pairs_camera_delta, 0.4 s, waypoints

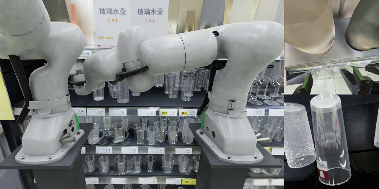R -391 -169 1086, 5 -23 97, -100 -3 4, 66. L -523 -298 701, 0 65 76, 100 -1 1, 88. Camera 357, 1 -94 -35

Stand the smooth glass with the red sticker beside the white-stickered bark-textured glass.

R: position x=-9 y=-9 z=+28 rotation rx=-3.2 ry=+0.9 rz=+0.2 grip=-40
